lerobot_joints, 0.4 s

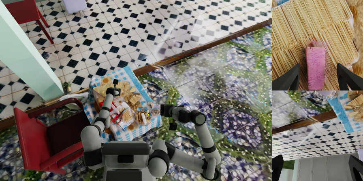R joints 52 82 116 -137 23 -66 -92, 278 -255 396, 58 -2 -82, 3 100 -1, 89. L joints -20 -2 -7 -65 7 54 0, 605 124 25, 51 -9 -86, -16 -99 1, 49. Camera -99 -23 1267, 50 -2 -87, -1 -100 2
{"right_j1.pos": 51.6, "right_j2.pos": 81.7, "right_j3.pos": 116.1, "right_j4.pos": -137.1, "right_j5.pos": 23.3, "right_j6.pos": -66.0, "right_j7.pos": -92.1, "right_grip.pos": 99, "left_j1.pos": -20.2, "left_j2.pos": -2.3, "left_j3.pos": -7.4, "left_j4.pos": -65.3, "left_j5.pos": 7.4, "left_j6.pos": 53.8, "left_j7.pos": 0.5, "left_grip.pos": 55}

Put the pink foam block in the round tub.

{"right_j1.pos": 51.6, "right_j2.pos": 81.7, "right_j3.pos": 116.1, "right_j4.pos": -137.1, "right_j5.pos": 23.3, "right_j6.pos": -66.0, "right_j7.pos": -92.1, "right_grip.pos": 99, "left_j1.pos": -21.3, "left_j2.pos": -3.0, "left_j3.pos": -6.8, "left_j4.pos": -62.6, "left_j5.pos": 6.5, "left_j6.pos": 52.4, "left_j7.pos": -0.2, "left_grip.pos": 10}
